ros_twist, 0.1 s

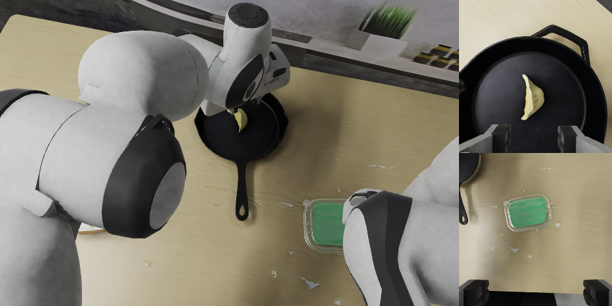R 326 -211 300, -2 1 -100, 1 -100 -1, 78. L 632 86 94, 0 0 -100, 61 -79 0, 40. Camera 97 3 946, 43 9 -90, 21 -98 0

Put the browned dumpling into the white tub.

right_twist: {linear: {x: 0.000, y: 0.000, z: 0.000}, angular: {x: 0.00, y: 0.00, z: 0.00}}
right_gripper: {position: 0.078}
left_twist: {linear: {x: 0.013, y: 0.012, z: -0.032}, angular: {x: 0.00, y: 0.00, z: 0.00}}
left_gripper: {position: 0.041}
